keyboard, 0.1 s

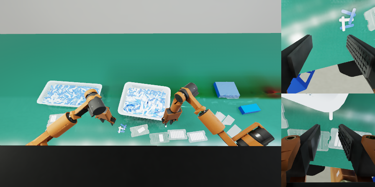R 175 835 301, 1 100 0, 98 -1 19, 29. L -203 790 290, 0 100 0, 95 0 -30, 54. Base. Camera 944, 0 85 53, 100 0 0

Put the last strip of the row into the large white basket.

R> d1 f7 x1 L> x1
